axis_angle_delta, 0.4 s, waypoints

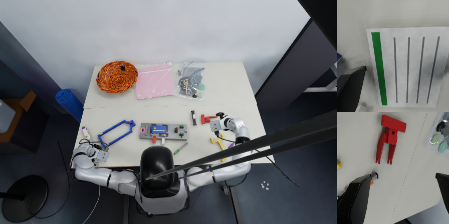R 315 -316 175, 54 17 -82, 78 25 57, 62. L 191 384 14, 1 0 -100, -96 26 -1, 81. Camera -104 -33 1046, 49 -1 -87, -5 -100 -2

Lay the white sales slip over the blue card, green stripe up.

right position: 0.0 0.0 0.0; gripper: 6.1
left position: -0.1 0.0 -0.4; rotation: 0.32 0.47 -0.82 0.6; gripper: 8.2
